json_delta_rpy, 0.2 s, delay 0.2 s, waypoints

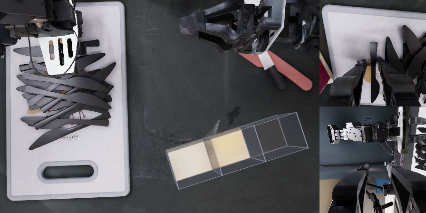R 30 -50 221, 12 99 0, 0 0 -100, 27. L 54 136 24, 0 -1 -100, -99 -11 0, 20. Camera -116 -2 709, 7 -2 -100, 0 -100 2

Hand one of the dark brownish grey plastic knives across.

{"right": {"position": {"x": 0.6, "y": 0.1, "z": 0.3}, "rotation": {"roll": -0.2, "pitch": 0.0, "yaw": 0.2}, "grip": 0.41}, "left": {"position": {"x": -1.0, "y": 0.4, "z": -0.6}, "rotation": {"roll": 0.5, "pitch": -0.1, "yaw": -0.2}, "grip": 0.05}}
